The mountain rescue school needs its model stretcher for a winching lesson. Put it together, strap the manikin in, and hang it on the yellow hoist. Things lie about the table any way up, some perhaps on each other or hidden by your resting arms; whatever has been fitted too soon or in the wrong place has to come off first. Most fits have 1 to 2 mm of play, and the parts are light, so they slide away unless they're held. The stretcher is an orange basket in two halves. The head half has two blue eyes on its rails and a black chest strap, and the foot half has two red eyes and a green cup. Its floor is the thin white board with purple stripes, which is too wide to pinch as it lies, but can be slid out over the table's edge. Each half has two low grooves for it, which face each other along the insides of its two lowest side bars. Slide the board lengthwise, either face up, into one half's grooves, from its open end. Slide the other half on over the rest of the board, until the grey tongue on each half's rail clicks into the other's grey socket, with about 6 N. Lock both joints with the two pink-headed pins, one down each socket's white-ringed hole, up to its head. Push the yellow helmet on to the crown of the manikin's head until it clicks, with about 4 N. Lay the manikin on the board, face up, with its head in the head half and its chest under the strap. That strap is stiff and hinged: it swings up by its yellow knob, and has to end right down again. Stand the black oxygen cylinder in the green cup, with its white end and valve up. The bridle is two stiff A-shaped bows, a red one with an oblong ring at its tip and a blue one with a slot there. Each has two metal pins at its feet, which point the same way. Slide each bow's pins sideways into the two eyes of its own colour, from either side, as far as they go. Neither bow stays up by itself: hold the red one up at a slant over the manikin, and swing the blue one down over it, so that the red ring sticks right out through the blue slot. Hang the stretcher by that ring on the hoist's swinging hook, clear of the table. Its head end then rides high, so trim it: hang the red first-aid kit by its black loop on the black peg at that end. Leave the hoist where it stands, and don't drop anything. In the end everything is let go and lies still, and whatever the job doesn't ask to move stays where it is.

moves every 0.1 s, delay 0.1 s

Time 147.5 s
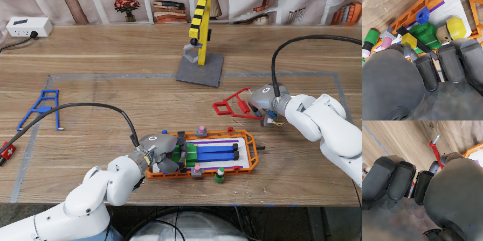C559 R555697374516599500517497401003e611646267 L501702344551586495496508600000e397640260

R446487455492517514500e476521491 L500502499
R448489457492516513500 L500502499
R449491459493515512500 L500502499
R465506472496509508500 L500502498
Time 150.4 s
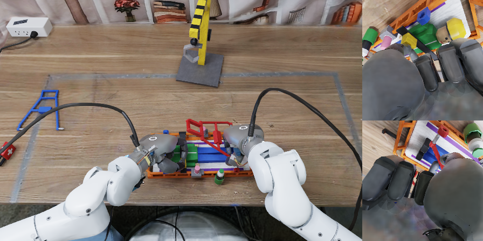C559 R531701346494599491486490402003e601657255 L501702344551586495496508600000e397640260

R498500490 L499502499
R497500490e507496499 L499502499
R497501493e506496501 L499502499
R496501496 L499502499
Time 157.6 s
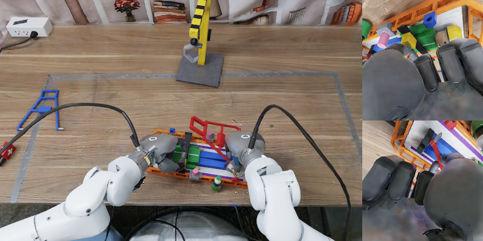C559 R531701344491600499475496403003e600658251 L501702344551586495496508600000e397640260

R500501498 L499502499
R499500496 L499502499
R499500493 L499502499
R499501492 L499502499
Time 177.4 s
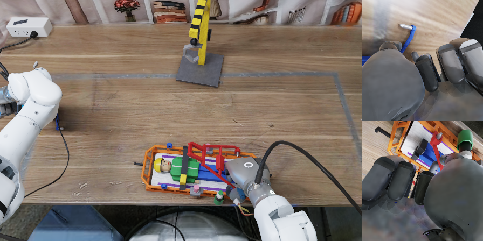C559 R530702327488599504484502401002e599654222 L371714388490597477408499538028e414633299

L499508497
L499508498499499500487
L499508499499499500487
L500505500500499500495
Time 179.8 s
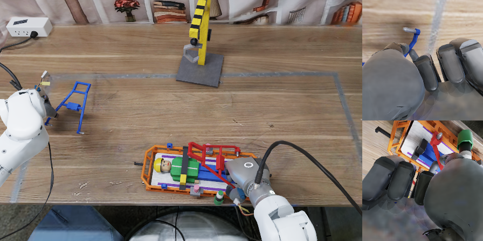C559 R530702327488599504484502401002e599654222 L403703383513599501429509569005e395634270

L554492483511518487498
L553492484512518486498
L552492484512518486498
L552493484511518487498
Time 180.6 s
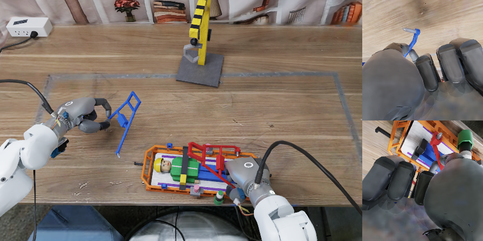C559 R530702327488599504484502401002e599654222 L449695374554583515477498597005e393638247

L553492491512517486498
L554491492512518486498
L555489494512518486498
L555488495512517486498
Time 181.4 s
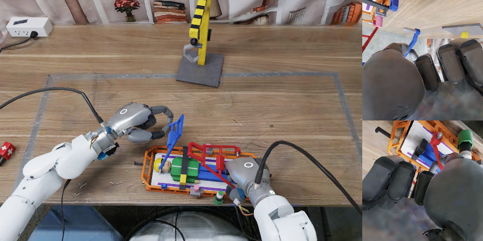C559 R530702327488599504484502401002e599654222 L492690365585553501520466592005e409651265

L503518503
L501514502
L500506502
L500501502
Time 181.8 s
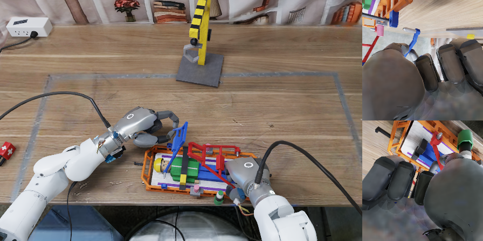C559 R530702327488599504484502401002e599654222 L494697365586551500521464591005e414652271

L500496502
L500497502
L500497502
L500497501
hold
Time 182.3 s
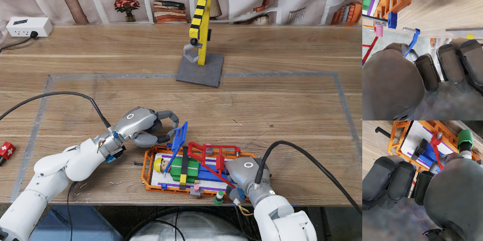C559 R530702327488599504484502401002e599654222 L494697365586551500521464591005e415652271

hold
hold
hold
L499503499500499499498
L498505497500498499498
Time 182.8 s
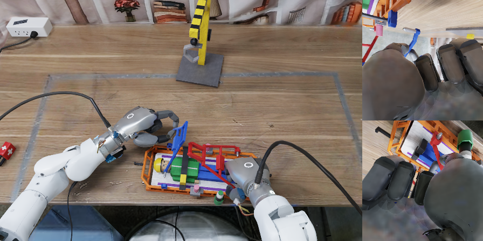C559 R530702327488599504484502401002e599654222 L494696366586551501521463591005e415653271

L498506495499498499498
L499505494499498500498
L499502495
L499501494
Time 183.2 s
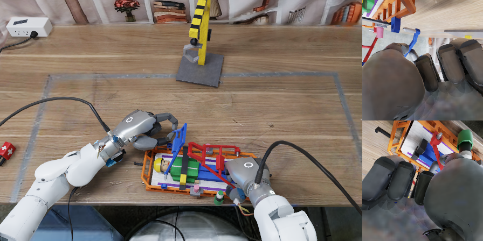C559 R530702327488599504484502401002e599654222 L494698364587550503518464591005e414653269

L499501496
L499501498
hold
hold
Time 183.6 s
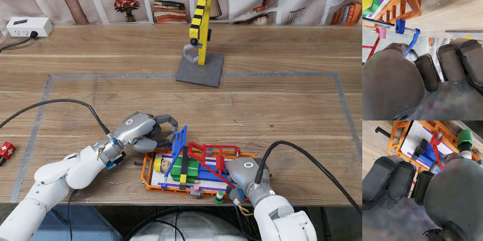C559 R530702327488599504484502401002e599654222 L494698363586550503518464591005e414653267

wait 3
R500501500 L500500498
R501502500 L499500495
R501501500 L499500493
R501501500 L499501493
L500501493
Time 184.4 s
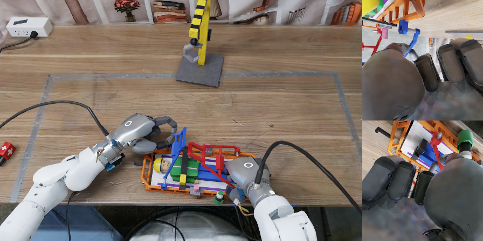C559 R530702327488599504484502401002e599654222 L493698361586550503518464591005e413653265

L500501493
L500500492
L500500492
L500501492
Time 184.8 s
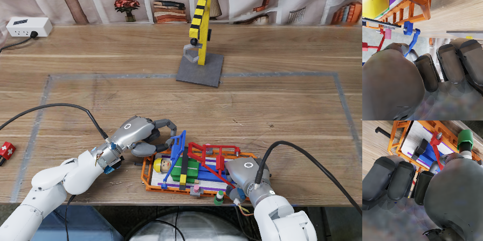C559 R530702327488599504484502401002e599654222 L493698359586550503518464591005e412653263

L500501493
L500500496
L500500498
hold
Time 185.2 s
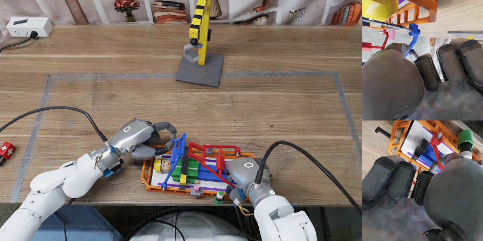C559 R530702327488599504484502401002e599654222 L493698357586550503518464591005e411653261

hold
R500499500 L502500499501500504498
R500497500 L503500500501500509498
R500498499 L504500498501500511498
R499498500 L504500498501500511498
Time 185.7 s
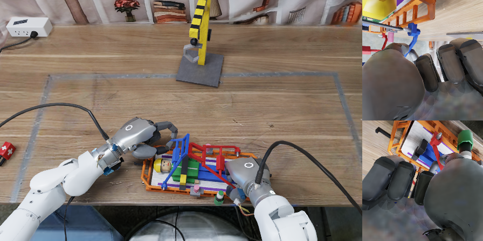C559 R530702327488599504484502401002e599654222 L493698358582557504520465591005e409652259

L504501497501501511498
L503501498501501511498
L503501498502500511498
L503502499502500511498
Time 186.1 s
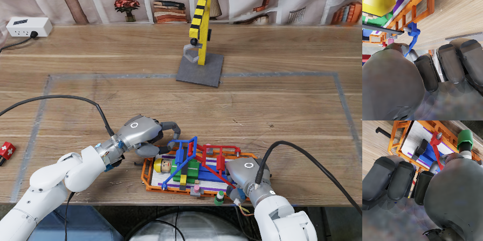C559 R530702327489599504484502401002e599654222 L495699357572569504526467591005e406650256

L503502498501501511498
L503502499501501512498
L503502499502500512498
L502502499502500511498
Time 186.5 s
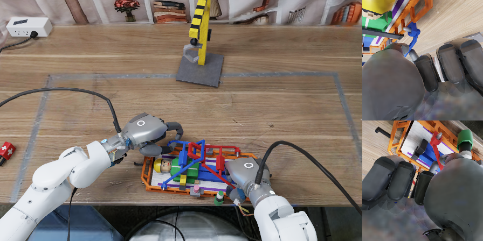C559 R530702327488599504484502401002e599654222 L496700357560580505531471590005e404649254

L501501498501500506498
L501500499
hold
hold
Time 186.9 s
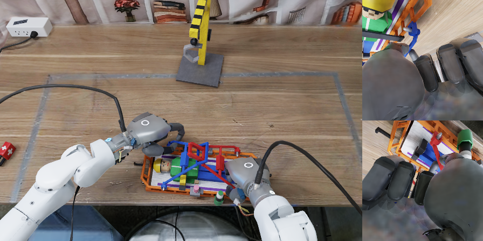C559 R530701327488599504484502401002e599654222 L496700357554584506533472590005e403649254

hold
R501500500499500500523 L500500500500500500521
R501500500499500500523 L500500500500500500521
R500500501500500500515 L500500500500500500514
R500502499
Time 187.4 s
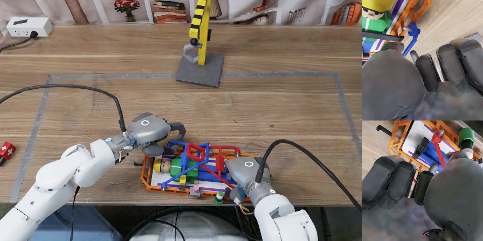C559 R530701327488599504484502401020e599654223 L496700357554584506533472590020e403649254

R500502499
R500502499
R500502499
R501490499 L495490499
R503478498 L490481499
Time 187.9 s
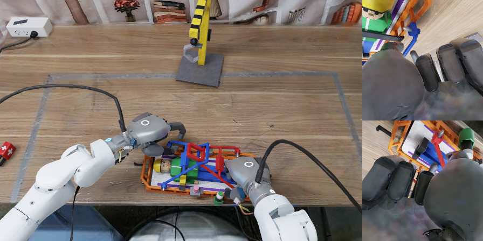C559 R530701327488599503484501401021e600654223 L496699357554584506533472590021e403648253

R513463507501500502500 L481470496498497504500
R522457515502500505500 L476465491496495508500
R534483526504500506492 L474472483494491513495
R542514529504500507492 L473486478491488517495
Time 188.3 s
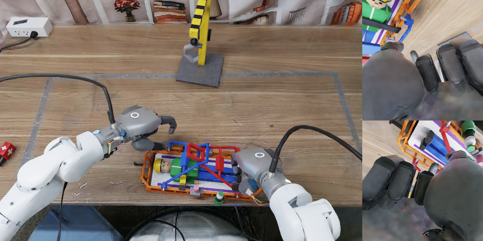C559 R534690329482598502486499401020e605651225 L488688355547588505529479593021e397643250

R539540519501501503500 L478511474490488516481
R530548512501501500500 L481529477491490514483
R512540502 L487544482493493510500
R506529499 L493547488495495506500
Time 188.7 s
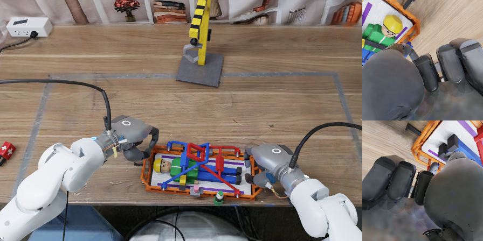C559 R544703336476597505486501401015e611645222 L478694347526597500516496599000e394640245

R501518499 L498539493497497502500
R500513500 L500528496
R500506501 L500518499
L500514499
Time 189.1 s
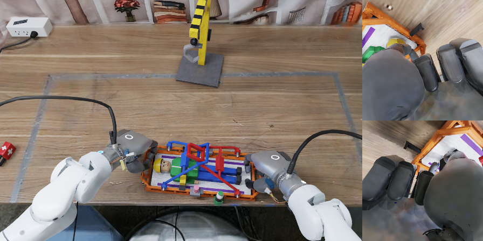C559 R545710336476597504486501401015e610645221 L477707345522597498513499599000e396642243

L501508499
L501503500
hold
hold
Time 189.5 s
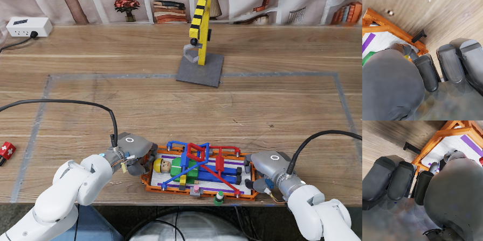C559 R545710336476597504486501401015e610646222 L477710345522597498512500599000e397643243

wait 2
R498500501 L502501501
R495500501 L504502502
R494500501 L505501501
R494500500 L505501500
R497500500 L505500499
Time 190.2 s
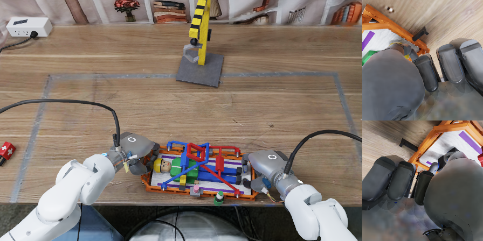C559 R543710336476597504486501401015e609647222 L478710346522597498513499599000e398644244

L506500498
L507500497
L508500496
L509500496
